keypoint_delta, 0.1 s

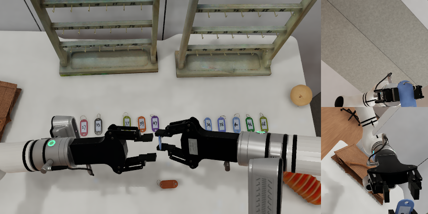R 29 541 144, -89 40 19, -14 -66 74, 23. L 0 527 126, 98 -21 1, -16 -70 70, 35. Camera 866, 4 93 36, 100 -4 0

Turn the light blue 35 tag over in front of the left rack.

R500500500499497503500503496 L487501497498497504500503497
